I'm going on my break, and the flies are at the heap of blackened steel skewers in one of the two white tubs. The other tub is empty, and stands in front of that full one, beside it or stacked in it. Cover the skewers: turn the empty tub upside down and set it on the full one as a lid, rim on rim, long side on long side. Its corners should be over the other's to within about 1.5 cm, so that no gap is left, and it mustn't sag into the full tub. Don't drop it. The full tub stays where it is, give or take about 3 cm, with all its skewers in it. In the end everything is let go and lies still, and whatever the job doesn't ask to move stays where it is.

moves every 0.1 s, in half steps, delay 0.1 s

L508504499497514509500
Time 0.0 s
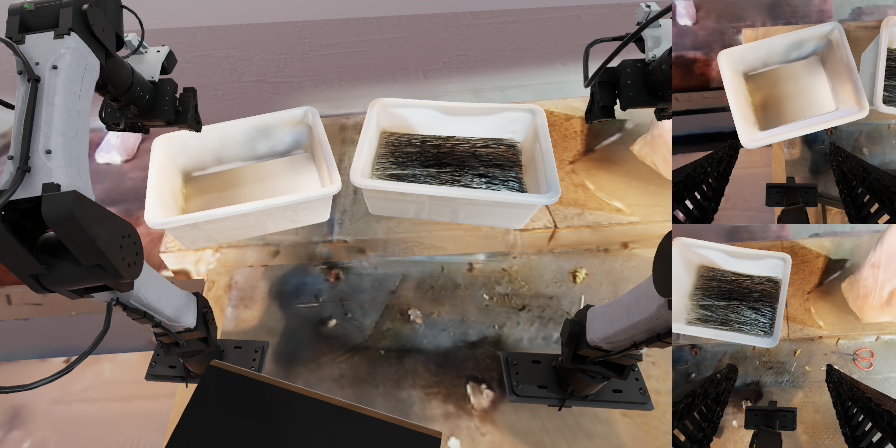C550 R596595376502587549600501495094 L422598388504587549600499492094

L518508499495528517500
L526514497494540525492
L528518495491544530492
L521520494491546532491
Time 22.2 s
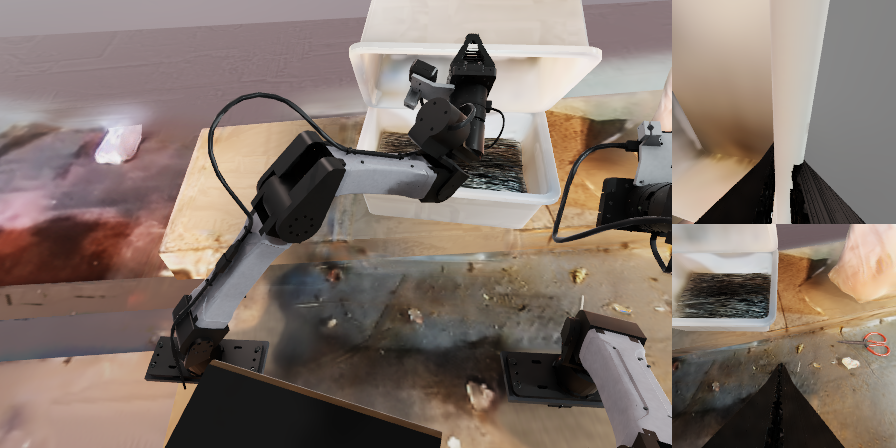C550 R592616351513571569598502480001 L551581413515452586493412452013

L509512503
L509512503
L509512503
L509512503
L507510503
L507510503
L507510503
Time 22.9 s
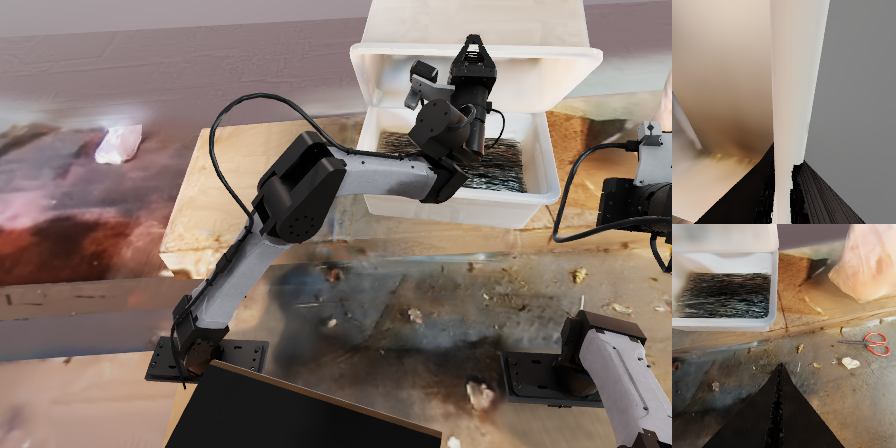C550 R592616351513571569598502480001 L551581413516451586493413452013

L507510503
L505508503
L505508503
L505508503
L505508503
L505508503
L505508503
L505508503
L505508503
L505508503
L505508503
L504504501499498504514
L502500500499498504509
L502500500498498502507
L494502503496494501500
L489524484484496503505
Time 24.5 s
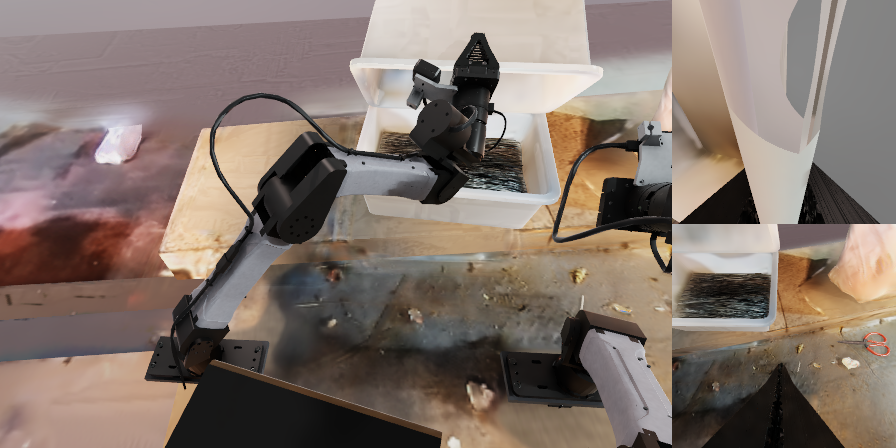C550 R592616351513571569598502480001 L553581412518450585493413451022

L486546464472496503505
L482542465472496503500
L465526463469492497512
L452512470464488494511
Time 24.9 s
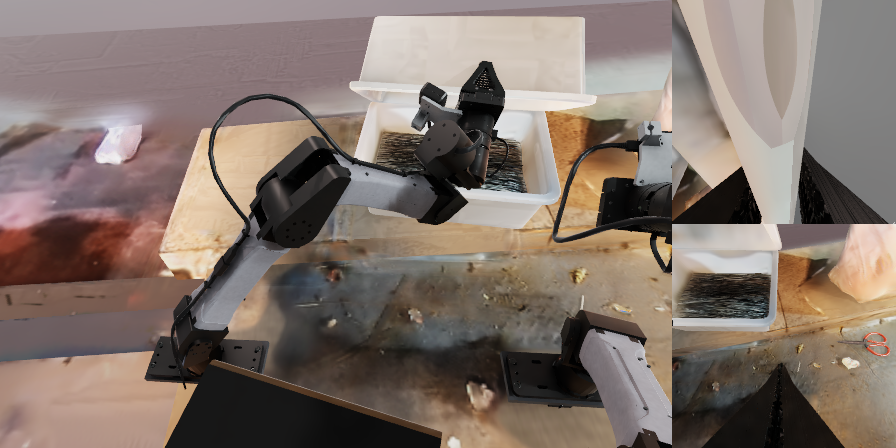C550 R592616351513571569598502480001 L556592406525459588496409459030

L447526465459486497517
L446530459459484495512
L447510473470482493506
L442510472474480490509
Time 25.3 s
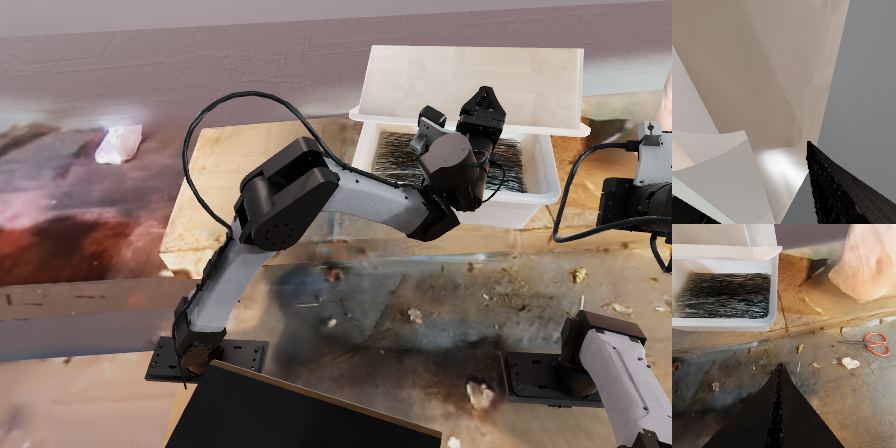C550 R592616351513571569598502480001 L556602399530475592500403474051

L438528472473476495508
L439530476475476496505
L441530474475474496509
L437546475474472501508
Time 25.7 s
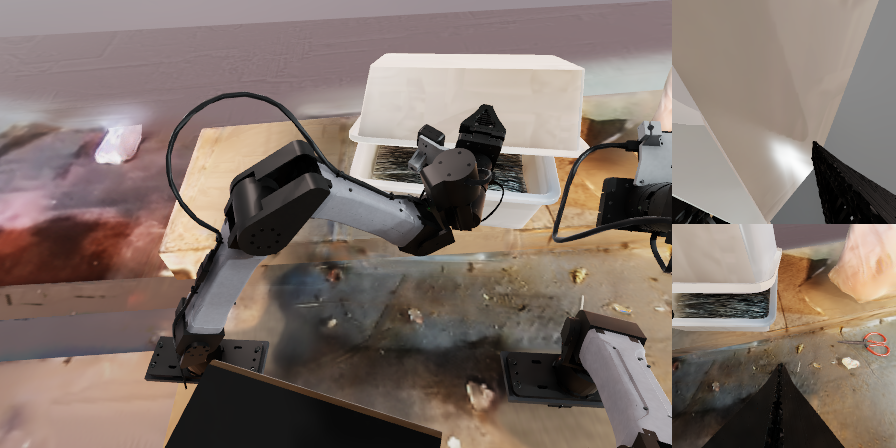C550 R592616351513571569598502480001 L555608392532484593499401483062

L441544478476474500500
L440542480478472500510
L437552478476472502508
L440550480480472501505
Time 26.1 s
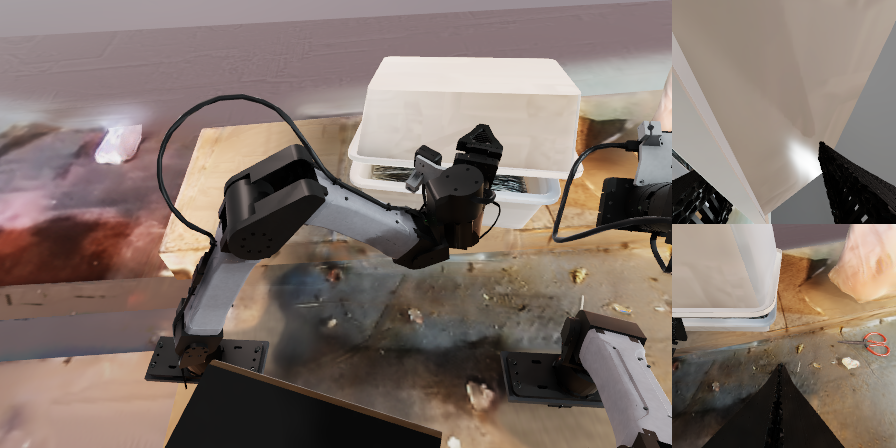C550 R592616351513571569598502480001 L554619385532496595503400495079

L440544482484472499509
L436550485484470501508
L437548487488470500510
L440538492491470497505
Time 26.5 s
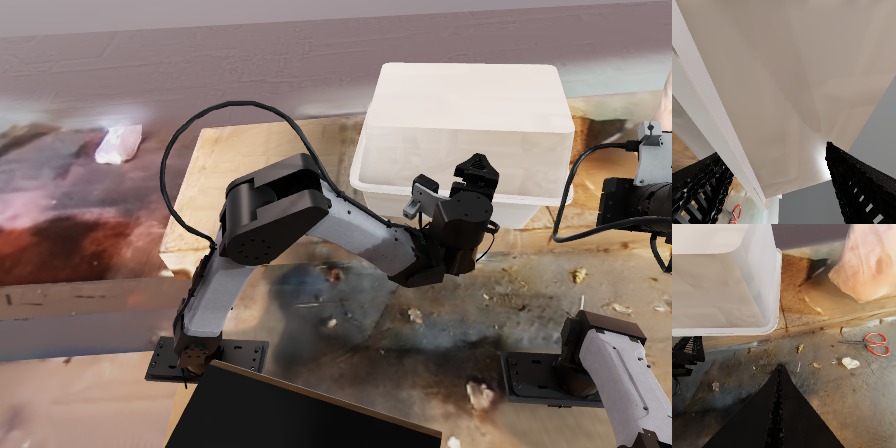C550 R592616351513571569598502480001 L553630380533505594506400503089

L443524498497470494500
L445524501499472496500
L447532497502472500500
L448536493502472500500
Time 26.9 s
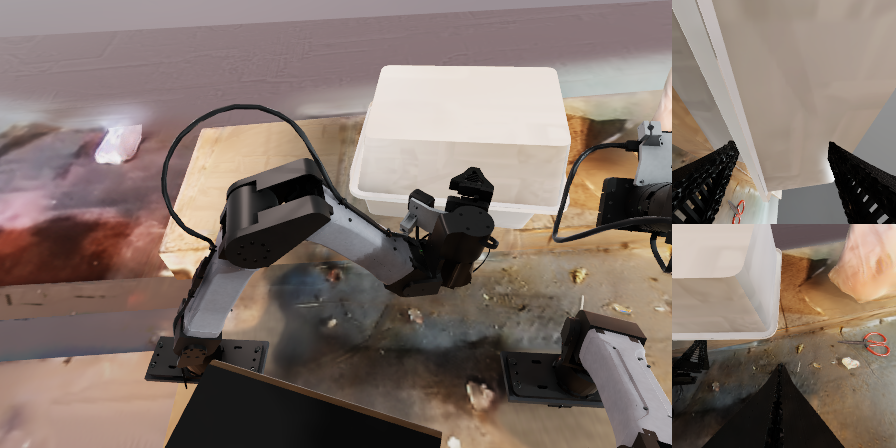C550 R592616351513571569598502480001 L551634378532508594504400507093

R490518512496502499500 L438528470502476500500
R481534522492502499500 L428520450502480500500
R484538523492504499500 L427506456502480500500
R493550528493516497500 L411474469503482493476
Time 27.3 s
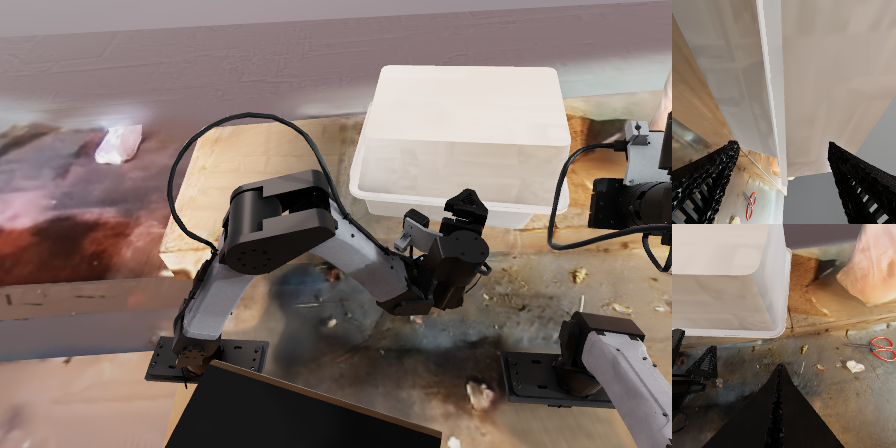C550 R587617352508572569599502486001 L548642370534511593509401508093

R494556534495520495500 L394444484504482487476
R489548532497516494500 L396436496503480485487
R491542532503520493500 L398438508503484483471
R485538533509522492500 L394450519503486485472
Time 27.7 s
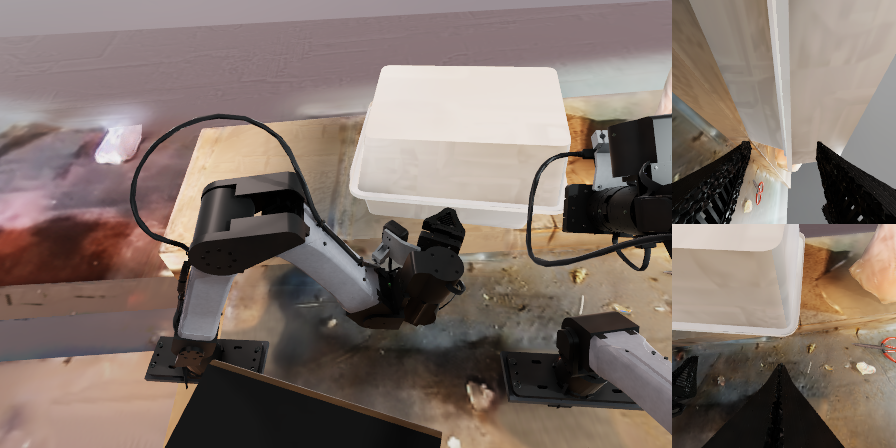C550 R583623355509574567599501487001 L538641364537512592510401509062

R482536527509518492500 L400462522502486489486
R480532526513518494496 L404458531502486489478
R484526525517520493500 L408458541504486489478
R479526522519518493500 L402464546505484491488
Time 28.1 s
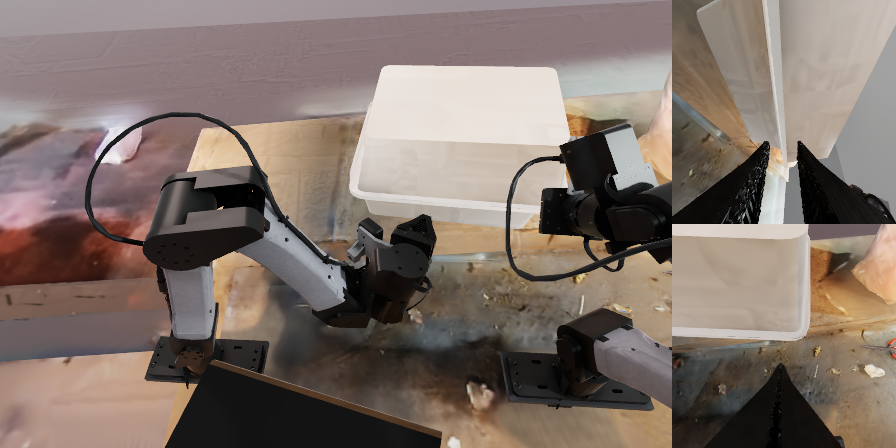C550 R577626358510571569599500485000 L528639364541513590509401510026

R491522518515516493500 L425466537505484491500
R497518515515518495500 L437468533505484493481
R496514511515516495500 L438468531505486493481
R491516508515512493500 L434472532505484495495
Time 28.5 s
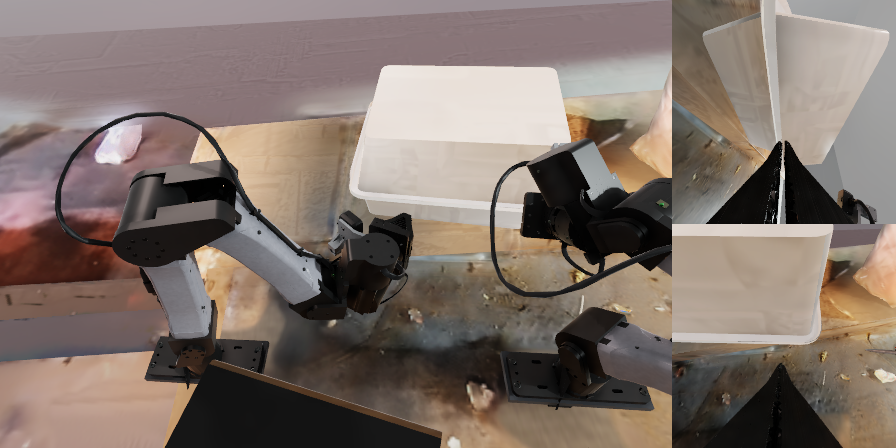C550 R572628360512566574599501484000 L521637367543513589507401512003

R493518507513510494500 L437472533505482495500
R501518506511510494500 L442472530507482495500
R501518506509510494500 L444474530508482497500
R499518506509508492500 L442472528508482497500
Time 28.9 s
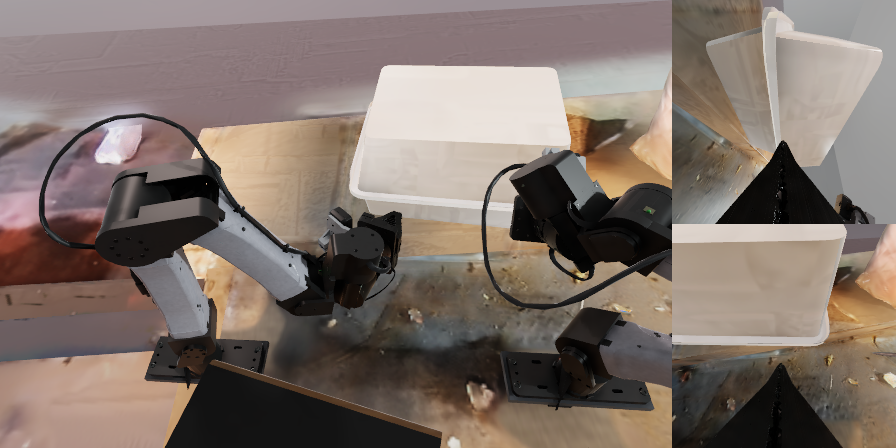C550 R569628360511562577599503484000 L517637368544514589507401512000

R499518504509508492500 L444470528507482495500
R501520504508508490500 L446470528507480495500
R505518503507508491500 L452472527508480497500
R511518504505508491500 L456474526508480497500
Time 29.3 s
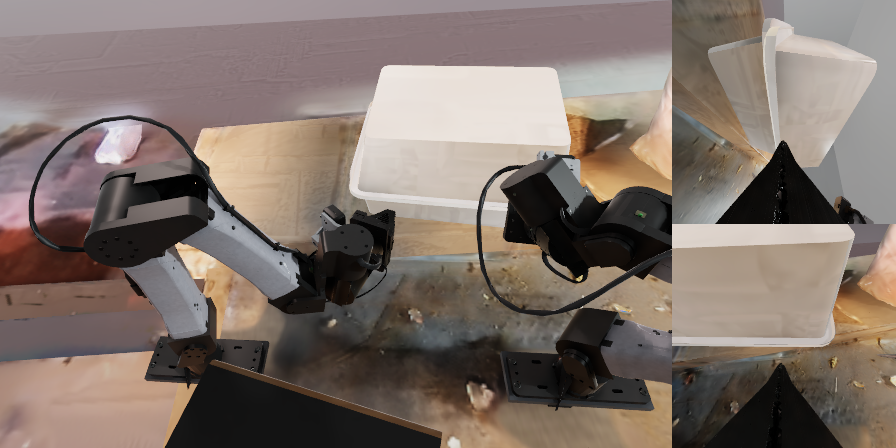C550 R566628361510560579599504484000 L515637370545514588506401513000

R513518504503508491500 L455474524508480497500
R513518502503508491500 L455476524508478497500
R513520502502508489500 L457476524508478497500
R514520502500508490500 L457476524508478497500
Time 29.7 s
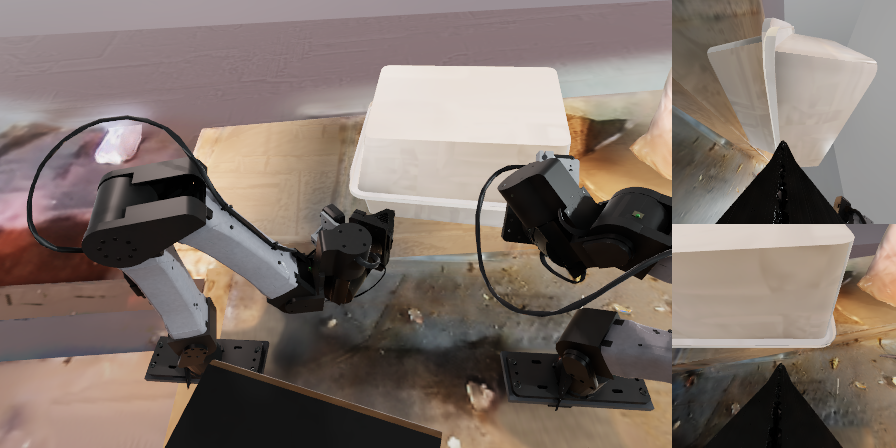C550 R566628361511559580598505483000 L514637370546514588506401513000

R511516502501506492500 L461478521508478497500
R506506501 L466482516506480499500
R504502501 L474490513504484499500
L479496510502488500500
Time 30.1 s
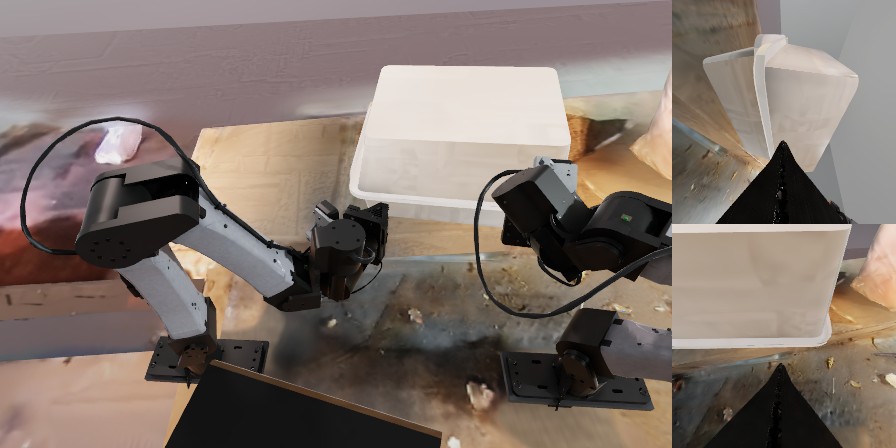C550 R568630361516558580598501480000 L511634372541511590504401510000

L487500506500492500500
L494502503
hold
hold
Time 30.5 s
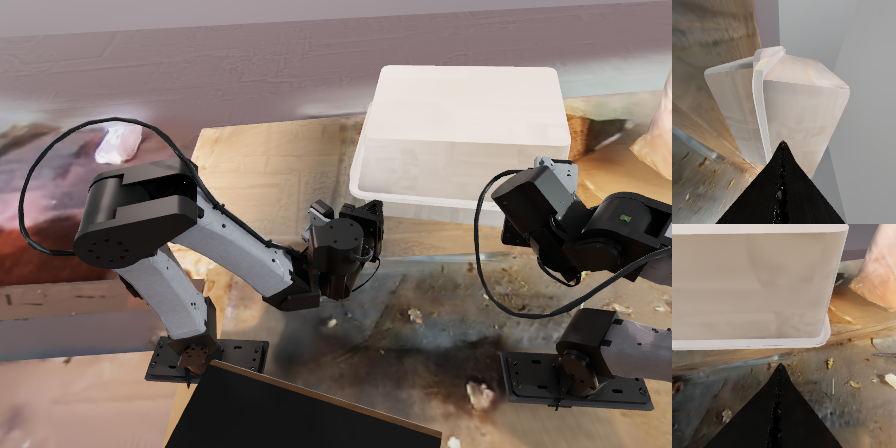C550 R568630361516558580598501479000 L509633373537510592504401509000

L502502498
L504502497
L502504498
L504504499
L504504499
L504504497
L504504497
R513500526 L517504526
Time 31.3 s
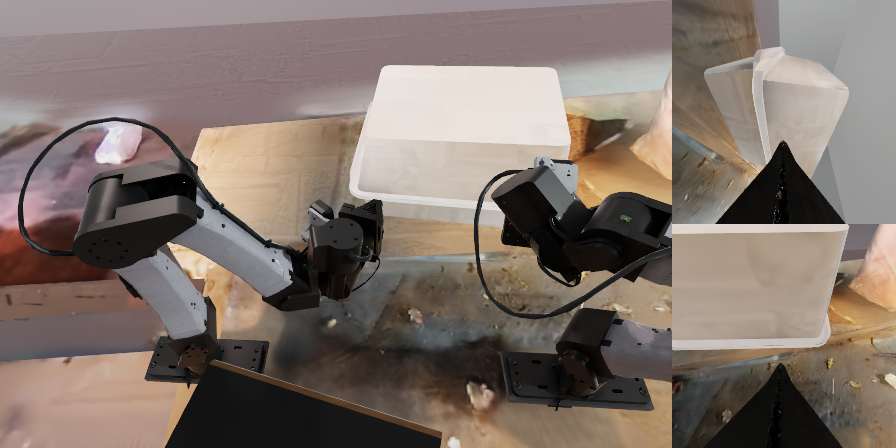C550 R568630361516558580598501479000 L509633373537510592503401510000

R527500552 L531504551
R531500562 L541502562
R506496558500488502500 L543506551501506504500
R481494552500480502500 L535508537501510504500
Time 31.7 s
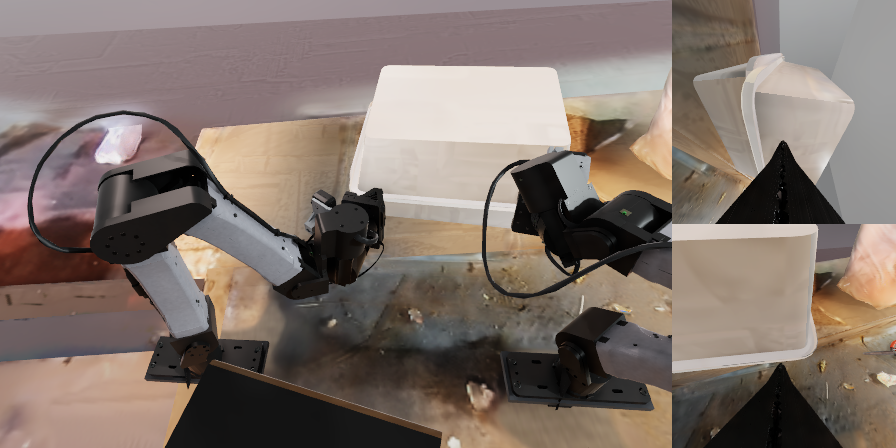C550 R576631368523558578596500472000 L511632381533510594501401510000

R470496552500480502500 L524510534501510506500
R472492550503484504500 L519506537501510506500
R476488549505488505500 L519502537503510504500
R477482545505490505500 L518504533503508504500
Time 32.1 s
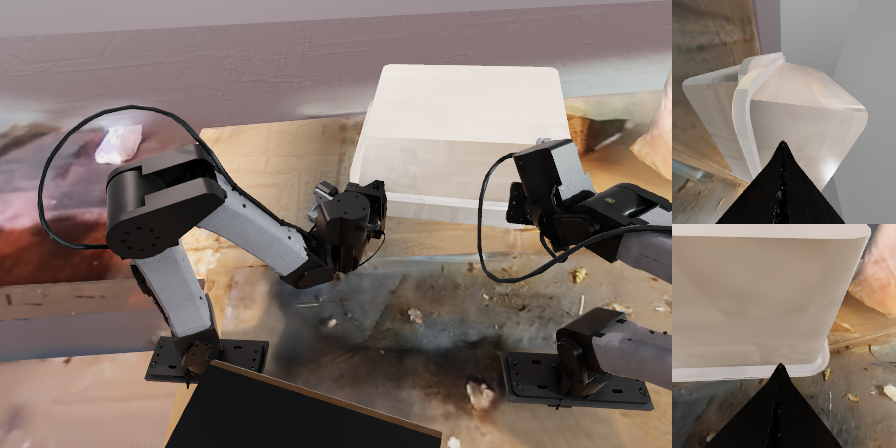C550 R574633373519560578597498477000 L511633386534511593502401511000

R480478538507492507500 L519506525503508504500
R484474535509494507500 L522502521503508504500
R486468535510494508500 L524498520502508502500
R488466537510494508500 L526498522502506502500
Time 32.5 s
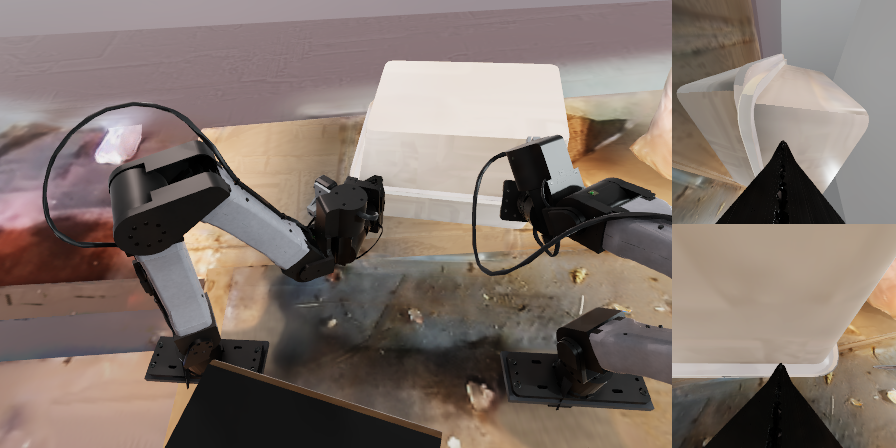C550 R573635377519562576598496479000 L510634390534511593503401511000

R487466533510494508500 L523502516502506502500
R487462533512494508500 L523506516503506504500
R488462535512494508500 L522506519503506504500
R487462533512494508500 L521504517503506504500
